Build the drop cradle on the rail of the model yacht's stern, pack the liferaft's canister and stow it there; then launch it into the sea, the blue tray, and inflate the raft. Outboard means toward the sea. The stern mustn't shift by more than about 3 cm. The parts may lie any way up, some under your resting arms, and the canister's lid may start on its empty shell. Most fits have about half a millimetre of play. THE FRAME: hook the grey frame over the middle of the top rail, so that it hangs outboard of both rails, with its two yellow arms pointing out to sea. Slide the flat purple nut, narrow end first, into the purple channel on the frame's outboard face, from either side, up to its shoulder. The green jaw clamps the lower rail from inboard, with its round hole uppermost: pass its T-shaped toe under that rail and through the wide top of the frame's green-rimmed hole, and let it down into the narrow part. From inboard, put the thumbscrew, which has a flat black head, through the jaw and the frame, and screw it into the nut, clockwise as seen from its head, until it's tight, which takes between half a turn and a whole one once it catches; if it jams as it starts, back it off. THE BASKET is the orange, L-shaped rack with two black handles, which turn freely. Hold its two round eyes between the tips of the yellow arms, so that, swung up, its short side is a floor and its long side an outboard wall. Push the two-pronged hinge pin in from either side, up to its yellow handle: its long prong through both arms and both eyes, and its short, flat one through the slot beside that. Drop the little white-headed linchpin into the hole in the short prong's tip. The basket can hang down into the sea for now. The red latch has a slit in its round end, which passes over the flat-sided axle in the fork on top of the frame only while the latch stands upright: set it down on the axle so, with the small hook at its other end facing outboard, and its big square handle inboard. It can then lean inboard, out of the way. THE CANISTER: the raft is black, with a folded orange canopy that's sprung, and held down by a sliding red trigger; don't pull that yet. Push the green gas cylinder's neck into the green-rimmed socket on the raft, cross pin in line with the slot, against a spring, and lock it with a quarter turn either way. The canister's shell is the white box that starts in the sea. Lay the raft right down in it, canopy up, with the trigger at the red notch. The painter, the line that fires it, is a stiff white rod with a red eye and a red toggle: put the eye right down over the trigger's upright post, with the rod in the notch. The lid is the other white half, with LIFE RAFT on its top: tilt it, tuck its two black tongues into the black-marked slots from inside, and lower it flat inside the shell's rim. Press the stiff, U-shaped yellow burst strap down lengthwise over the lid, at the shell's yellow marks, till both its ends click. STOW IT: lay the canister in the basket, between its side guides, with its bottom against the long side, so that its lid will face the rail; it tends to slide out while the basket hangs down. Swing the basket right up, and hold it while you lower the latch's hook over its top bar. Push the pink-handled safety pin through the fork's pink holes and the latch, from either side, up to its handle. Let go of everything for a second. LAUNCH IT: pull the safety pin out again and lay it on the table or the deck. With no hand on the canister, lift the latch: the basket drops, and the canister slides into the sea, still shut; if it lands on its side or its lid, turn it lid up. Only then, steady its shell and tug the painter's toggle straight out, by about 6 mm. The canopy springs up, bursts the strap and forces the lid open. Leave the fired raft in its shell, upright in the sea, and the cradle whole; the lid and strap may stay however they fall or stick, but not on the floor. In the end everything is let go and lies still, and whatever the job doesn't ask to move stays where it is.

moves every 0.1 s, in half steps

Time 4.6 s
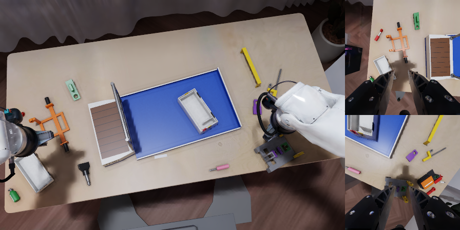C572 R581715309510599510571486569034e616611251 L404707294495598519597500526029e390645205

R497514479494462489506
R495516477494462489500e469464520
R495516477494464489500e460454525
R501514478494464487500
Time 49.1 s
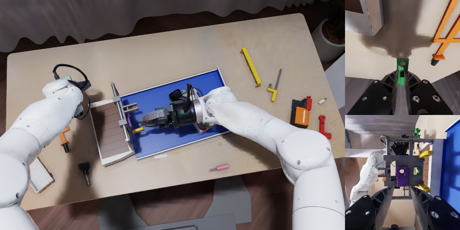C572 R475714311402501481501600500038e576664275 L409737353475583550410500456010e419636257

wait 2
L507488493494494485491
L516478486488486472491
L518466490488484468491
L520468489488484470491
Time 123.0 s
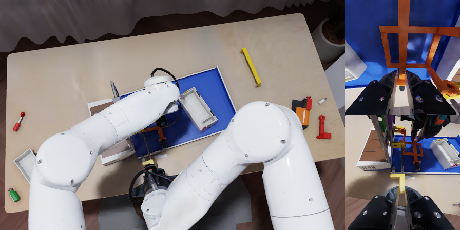C572 R486730278483582554595499531012e543627282 L482742338485595527404493471014e447641268

R499490506502500502490
R500492502
R501494496
R503496490
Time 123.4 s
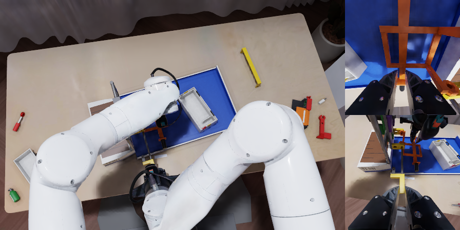C572 R486729278482582555595500531012e543627282 L482742338485595527404493471014e447641268

R501498490
R501500494
hold
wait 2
L500502502502496500490
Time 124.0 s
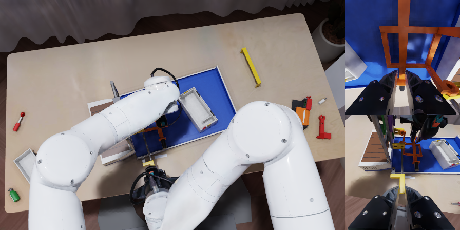C572 R486729277482582555595500531012e543626282 L482742338484595527405493471014e447642268

L497502506506494503490
L499502504504496503490
hold
hold
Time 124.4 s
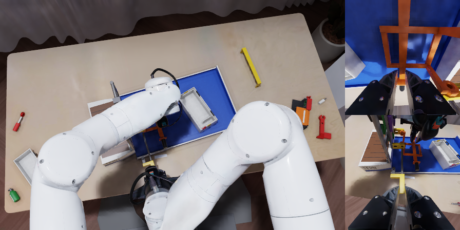C572 R486729277482582555595500531012e543626282 L482742338483595528405492469014e447642268

hold
R500500500494500499490
R500498500490500499490
R497496506494502501490
R495498509
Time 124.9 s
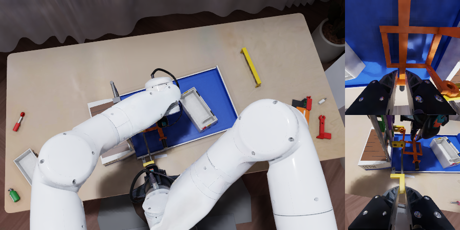C572 R486729277483584551595501531012e546626283 L482742338483595528405492469014e448642268

R495500509
R495500509
R497500508
R497500508
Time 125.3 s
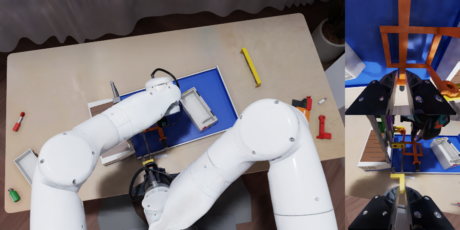C572 R486729278483584551595501531012e546626283 L482742338483594528405492469014e448642268

R495498507
R495498509
R494498511
R494498511
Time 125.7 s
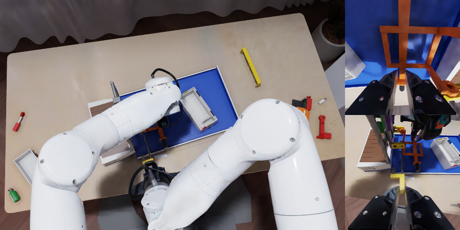C572 R486729279483584551595500531012e546627283 L482742338483594528405492469014e448642268

R494498511
R494498511
R494498513
R494498515
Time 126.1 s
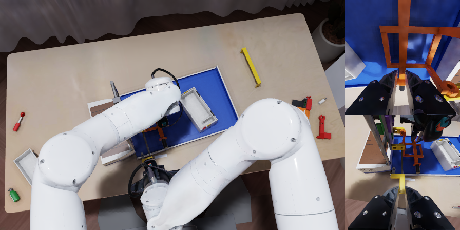C572 R485729280483584551595500531012e547627283 L482742338483594528405492469014e448642268

R494498513
R494496511
R495496507
R497498506
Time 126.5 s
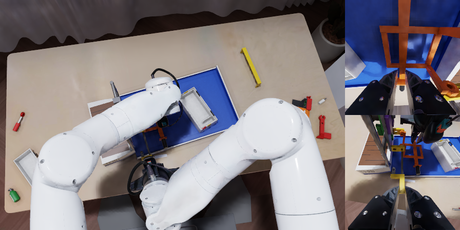C572 R485729281483584551595500531012e547626283 L482742338483594528405492469014e448642268

R497498504
R497498504
R497498504
R497498504
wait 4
R496500512
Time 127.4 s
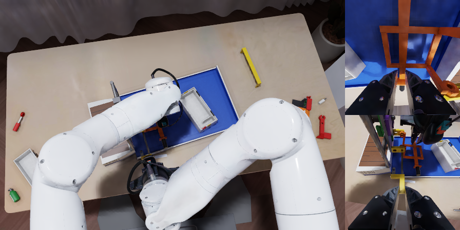C572 R484729282482584551595501531012e547626283 L482742338483594528405492469014e448642268

R493500523
R492500529
R492500529
R492500527502500498490
